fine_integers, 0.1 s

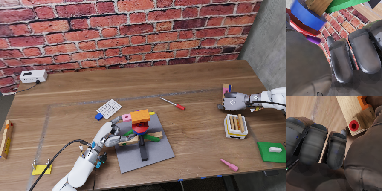R 621 -484 21, 63 -30 -72, -43 -90 1, 61, tips -66 -130 232, -63 -203 233, -26 -147 133, -5 -150 127, 11 -158 120. L 490 51 125, 1 -96 -26, 100 1 -1, 73, tips -84 127 218, -84 214 217, -34 149 119, -14 153 120, 4 157 115. Camera 41 66 873, 64 -10 -76, -15 -99 0
62084,-48421,2138,26939,-6077,10910,6089,-6564,-13038,23243,-6264,-20294,23292,-2616,-14718,13250,-511,-14996,12700,1138,-15818,12043,48976,5146,12497,13884,14158,-10696,7348,-8362,12656,21771,-8351,21363,21736,-3382,14930,11938,-1433,15310,11953,383,15708,11472

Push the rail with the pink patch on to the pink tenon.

62598,-48699,1659,26952,-6201,10901,5338,-6455,-13272,23239,-6192,-20117,23293,-2619,-14723,13244,-507,-14988,12710,1136,-15824,12038,48969,5140,12478,13872,14168,-10669,7594,-8358,12681,21774,-8330,21315,21744,-3378,14919,11953,-1433,15310,11953,380,15719,11459
